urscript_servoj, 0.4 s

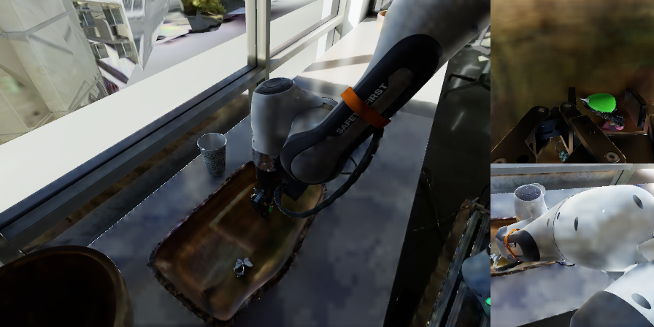R joints 25 15 -1 -132 -2 148 19, 480 214 26, 0 -1 -100, -11 99 -1, 53. Camera 203 568 574, 54 -53 -66, -72 -69 -4
servoj([0.4413, 0.2647, -0.0244, -2.3094, -0.0323, 2.5827, 0.3230])
rq_move(102)

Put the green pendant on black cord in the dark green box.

servoj([0.4387, 0.2713, -0.0252, -2.3042, -0.0323, 2.5829, 0.3179])
